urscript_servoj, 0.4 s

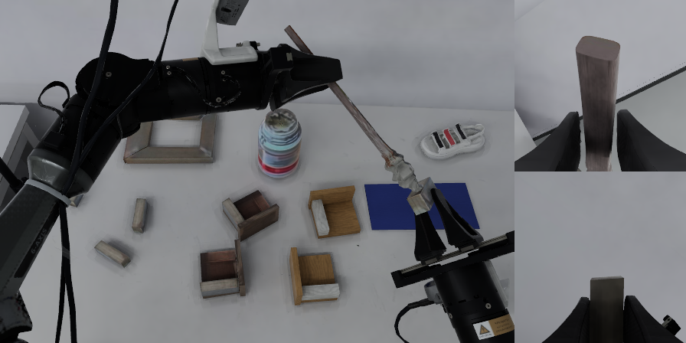R joints 48 60 -18 35 -57 106, 272 -147 301, 92 32 22, -8 71 -70, 16. L joints -19 94 -95 -81 55 19, 360 -13 411, 31 -95 -11, -46 -25 85, 19. Camera -5 38 762, 56 3 -83, 6 -100 0
servoj([0.8392, 1.0408, -0.3131, 0.6102, -0.9875, 1.8554]) # right
rq_move(208) # right
servoj([-0.3231, 1.6493, -1.6530, -1.4054, 0.9552, 0.3387]) # left
rq_move(199) # left

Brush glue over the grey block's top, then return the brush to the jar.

servoj([0.8441, 1.0413, -0.3161, 0.6071, -0.9839, 1.8499]) # right
rq_move(255) # right
servoj([-0.3436, 1.7383, -1.7002, -1.4193, 0.9674, 0.3785]) # left
rq_move(255) # left
